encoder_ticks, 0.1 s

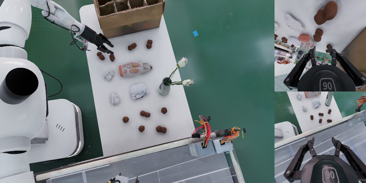R joints 147 -9 -102 72 -63 -92 11, 343 -351 340, 26 45 -85, 94 -32 12, 74. L joints -57 9 110 -75 120 -37 57, 331 402 89, 63 -27 -73, 12 96 -26, 53. Camera 404 -215 1333, 4 24 -97, 99 -15 0
3719,1951,890,2872,1337,1003,2175,74,1404,2153,3295,1192,3413,1628,2702,53

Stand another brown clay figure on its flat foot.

3719,1951,890,2872,1337,1003,2175,74,1298,2156,3280,1149,3426,1800,2618,54
